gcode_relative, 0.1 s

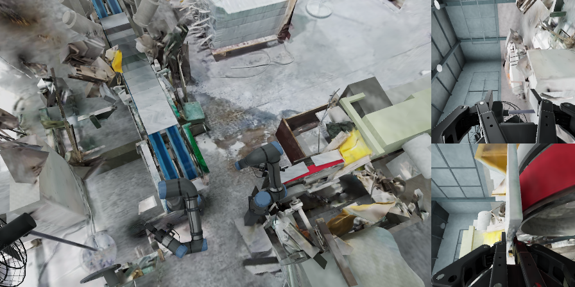R 294 -501 360, -28 -96 0, 0 0 -100, 11. L -239 555 831, 57 82 0, -1 1 -100, 60. Camera -584 147 2627, 45 -2 -89, -1 -100 2

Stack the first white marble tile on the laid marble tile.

T1 G91 G1 X4.9 Y5.2 Z16.5 A-0.2 B-0.1 C0.3 S0.2
T2 G91 G1 X0.0 Y0.0 Z0.0 A0.0 B0.0 C0.0 S60.2
